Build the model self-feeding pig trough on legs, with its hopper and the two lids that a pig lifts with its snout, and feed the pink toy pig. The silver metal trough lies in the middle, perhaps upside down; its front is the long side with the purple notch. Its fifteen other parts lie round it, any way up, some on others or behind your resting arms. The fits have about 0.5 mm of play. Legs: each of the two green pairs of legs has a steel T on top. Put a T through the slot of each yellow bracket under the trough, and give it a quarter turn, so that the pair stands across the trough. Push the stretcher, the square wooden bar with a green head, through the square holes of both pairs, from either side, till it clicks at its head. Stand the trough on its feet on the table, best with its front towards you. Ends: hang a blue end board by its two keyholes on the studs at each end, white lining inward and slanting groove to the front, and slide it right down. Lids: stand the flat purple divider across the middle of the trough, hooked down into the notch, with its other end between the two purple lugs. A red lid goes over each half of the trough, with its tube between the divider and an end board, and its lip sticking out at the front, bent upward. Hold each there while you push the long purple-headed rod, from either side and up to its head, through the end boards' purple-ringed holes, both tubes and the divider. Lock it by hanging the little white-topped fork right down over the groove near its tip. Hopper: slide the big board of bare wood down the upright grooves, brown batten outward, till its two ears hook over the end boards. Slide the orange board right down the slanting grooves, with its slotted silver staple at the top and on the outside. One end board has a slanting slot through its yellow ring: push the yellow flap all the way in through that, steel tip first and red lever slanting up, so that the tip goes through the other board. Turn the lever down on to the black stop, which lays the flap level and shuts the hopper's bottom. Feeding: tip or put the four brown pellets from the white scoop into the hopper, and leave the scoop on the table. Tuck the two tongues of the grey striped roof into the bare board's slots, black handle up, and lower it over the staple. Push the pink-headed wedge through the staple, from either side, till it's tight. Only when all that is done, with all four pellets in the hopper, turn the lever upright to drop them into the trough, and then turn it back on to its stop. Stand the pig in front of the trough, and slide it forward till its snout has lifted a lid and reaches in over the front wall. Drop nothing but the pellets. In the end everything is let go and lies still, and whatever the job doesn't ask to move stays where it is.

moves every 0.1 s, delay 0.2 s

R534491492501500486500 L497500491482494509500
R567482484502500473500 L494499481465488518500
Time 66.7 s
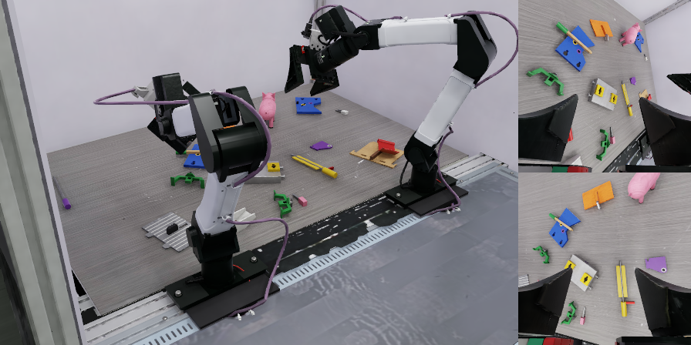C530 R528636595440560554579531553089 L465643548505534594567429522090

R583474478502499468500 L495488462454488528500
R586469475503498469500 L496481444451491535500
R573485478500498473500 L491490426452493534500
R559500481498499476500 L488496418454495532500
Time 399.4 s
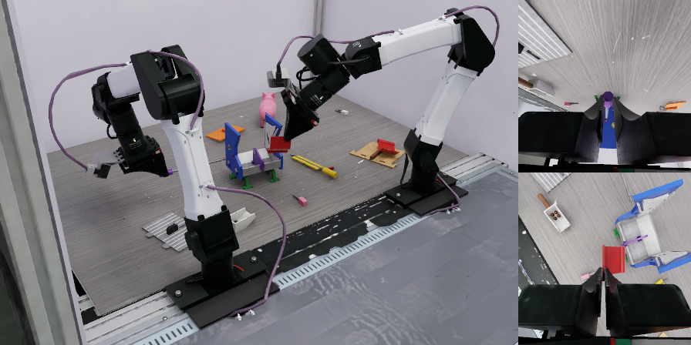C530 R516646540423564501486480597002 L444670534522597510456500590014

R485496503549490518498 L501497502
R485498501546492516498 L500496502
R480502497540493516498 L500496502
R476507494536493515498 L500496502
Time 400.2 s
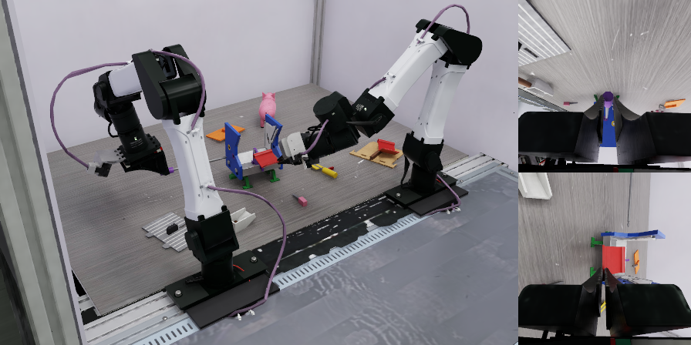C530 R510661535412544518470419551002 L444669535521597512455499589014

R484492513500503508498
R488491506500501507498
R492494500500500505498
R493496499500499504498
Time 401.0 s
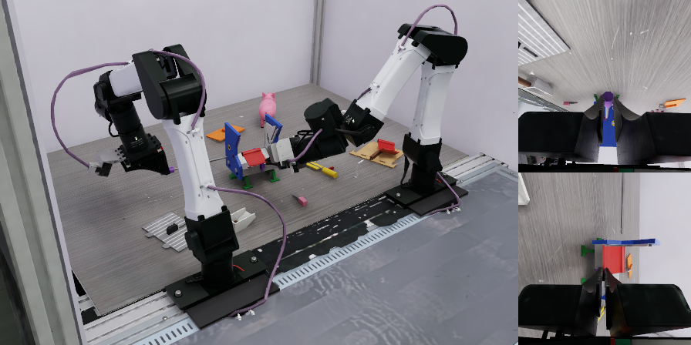C530 R505661539410538521476416549002 L445669535521597512456499590014

R498499501
hold
hold
hold
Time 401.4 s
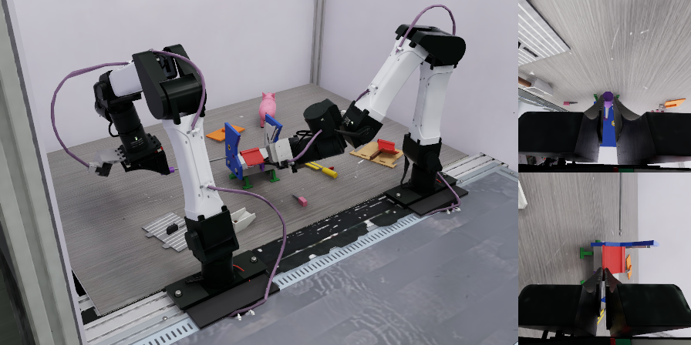C530 R504661539409536521478416549002 L445669535521597512456499590014

hold
R499501502499499501498 L501501501
R497502504 L503501502
R497504505 L505501503500501500490
R499507505500500499498 L506501503
R500506502 L506501503
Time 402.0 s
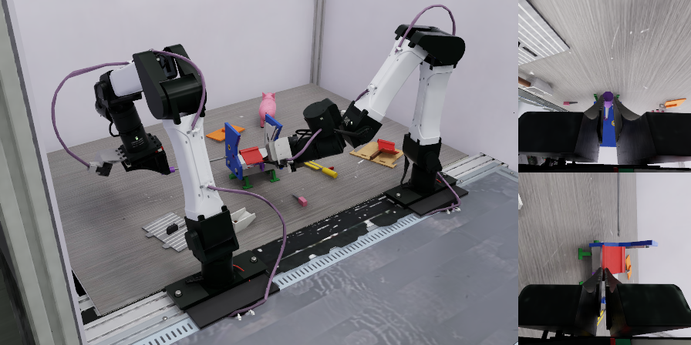C530 R503661540409535521479416550002 L445669535521597512456499590014

R501504500 L506501502
R501502499 L504501501
R501502499 L502501500
R501502499
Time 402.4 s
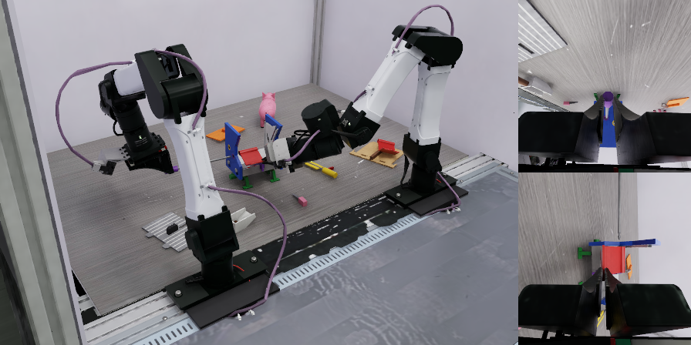C530 R503662541409536522479416550002 L447669536521597511457499590014

R501502499
R501502499
hold
hold
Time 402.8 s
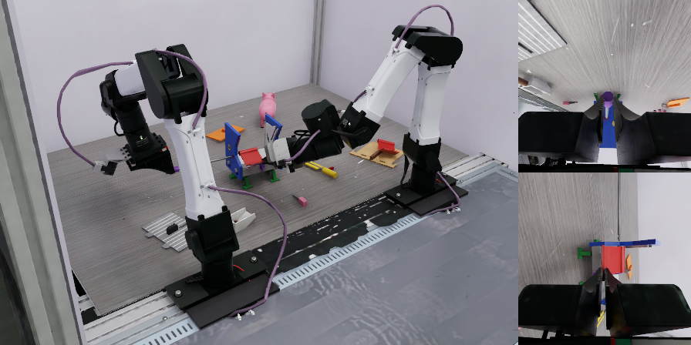C530 R503662541409536521478416550002 L447669536521597511457499590014

hold
hold
hold
hold
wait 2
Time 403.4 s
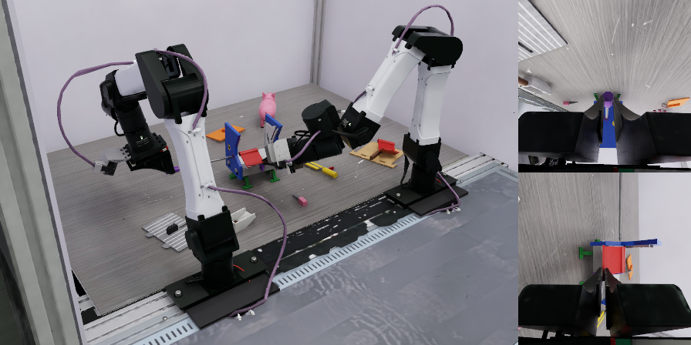C530 R503662541409536521478416550002 L447669536521597511457499590014

L502500501
L505501502499501499490
L505501503
L505501502
L504501502
L502501501
L502501501
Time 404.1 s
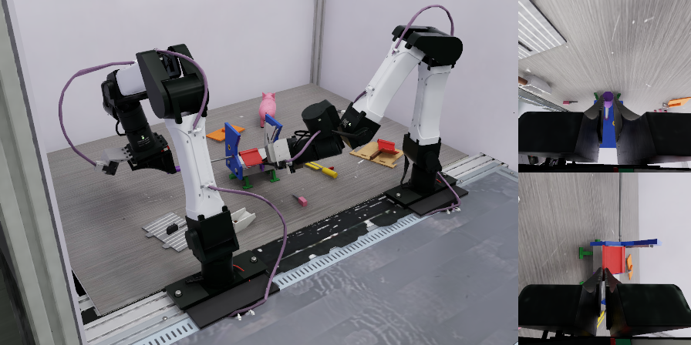C530 R503662541409536521478416550002 L448669537521597511457499590014

L502501501
L502501501
hold
hold
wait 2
